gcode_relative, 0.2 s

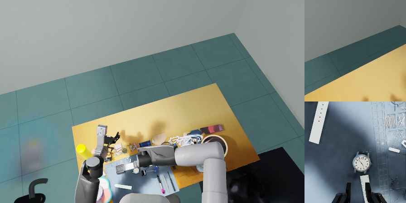R 305 44 46, 1 6 -100, 98 18 3, 25. L 470 219 190, 82 -11 -57, -15 -99 -2, 70. Camera 65 3 1325, 47 -1 -88, 1 -100 2

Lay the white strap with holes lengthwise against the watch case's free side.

T1 G91 G1 X-40.2 Y33.9 Z-1.3 A0.0 B0.6 C-8.8 S25.6
